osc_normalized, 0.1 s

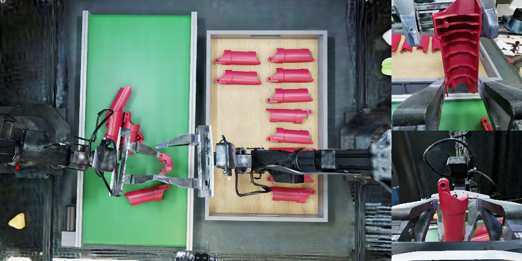R -37 87 224, -1 98 20, 99 5 -17, 58. L -53 94 161, -13 -98 -18, -98 10 15, 32. Camera 10 -1 885, 3 3 -100, 2 -100 -3

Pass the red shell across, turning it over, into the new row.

[-0.007, 0.001, -0.002, -0.001, -0.001, 0.005, 0.49, 0.003, 0.001, -0.003, 0.000, 0.000, 0.000, 1.00]
